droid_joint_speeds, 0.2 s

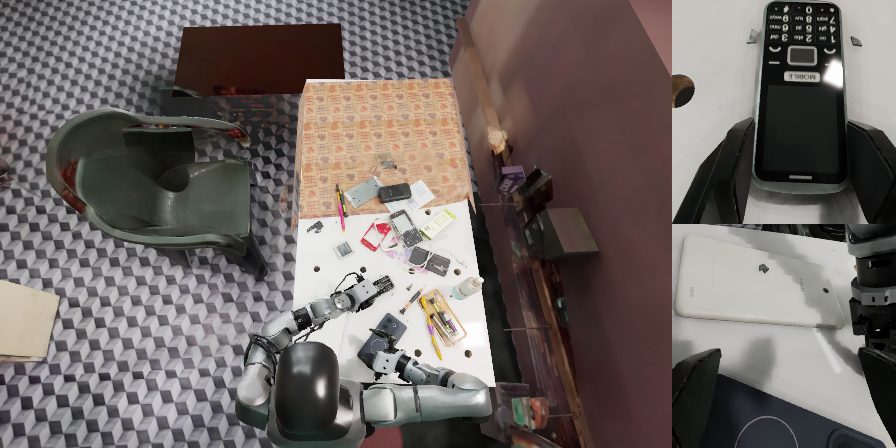R joints -10 -98 68 -23 9 -41 -18, 137 -134 74, 49 75 -44, 87 -36 34, 75. L joints -69 7 -63 24 -55 40 8, 293 -151 11, 35 -65 -68, -88 -48 0, 46. Camera 70 -33 1122, 39 -1 -92, -1 -100 1

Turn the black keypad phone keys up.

[-0.03, 0.04, 0.00, -0.07, 0.12, 0.10, 0.10, 0.57, 0.01, -0.01, 0.02, -0.03, 0.00, 0.04, 0.07, 0.22]
